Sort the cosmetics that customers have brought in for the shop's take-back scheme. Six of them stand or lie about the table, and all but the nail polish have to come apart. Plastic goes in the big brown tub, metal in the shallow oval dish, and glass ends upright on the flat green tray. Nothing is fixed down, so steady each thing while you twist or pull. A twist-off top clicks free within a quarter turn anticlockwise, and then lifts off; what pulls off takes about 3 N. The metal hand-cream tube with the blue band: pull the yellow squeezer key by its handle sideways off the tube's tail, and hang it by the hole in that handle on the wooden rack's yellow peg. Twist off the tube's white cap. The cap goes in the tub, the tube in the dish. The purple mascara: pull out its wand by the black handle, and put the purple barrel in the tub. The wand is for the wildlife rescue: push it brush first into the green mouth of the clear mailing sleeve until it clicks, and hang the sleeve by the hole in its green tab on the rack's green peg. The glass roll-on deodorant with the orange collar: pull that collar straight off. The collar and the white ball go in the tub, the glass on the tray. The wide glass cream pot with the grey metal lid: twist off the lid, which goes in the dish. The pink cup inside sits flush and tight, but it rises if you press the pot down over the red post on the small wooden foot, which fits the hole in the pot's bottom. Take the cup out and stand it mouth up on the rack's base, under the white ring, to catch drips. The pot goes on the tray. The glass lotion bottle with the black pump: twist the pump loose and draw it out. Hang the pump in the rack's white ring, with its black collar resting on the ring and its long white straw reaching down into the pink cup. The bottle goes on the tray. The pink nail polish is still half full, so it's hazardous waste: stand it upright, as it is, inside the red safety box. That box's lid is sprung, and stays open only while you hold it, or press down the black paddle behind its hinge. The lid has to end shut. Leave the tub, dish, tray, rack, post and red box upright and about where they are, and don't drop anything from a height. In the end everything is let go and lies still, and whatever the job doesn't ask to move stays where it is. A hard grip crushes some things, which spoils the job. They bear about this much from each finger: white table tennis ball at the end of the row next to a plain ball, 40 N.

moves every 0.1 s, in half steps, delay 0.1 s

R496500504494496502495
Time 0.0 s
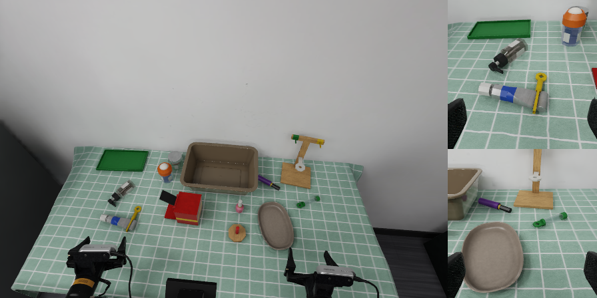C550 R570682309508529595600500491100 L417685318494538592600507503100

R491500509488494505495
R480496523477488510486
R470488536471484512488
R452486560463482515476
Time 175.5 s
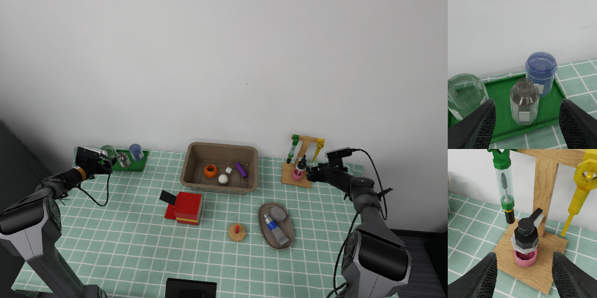C550 R590678384478560577596501526047 L393686398528545585595501469052

hold
hold
hold
hold
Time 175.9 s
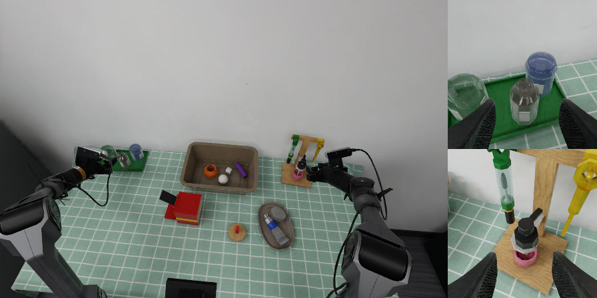C550 R590678384478560577596501526047 L393686398528545585595501469052

done
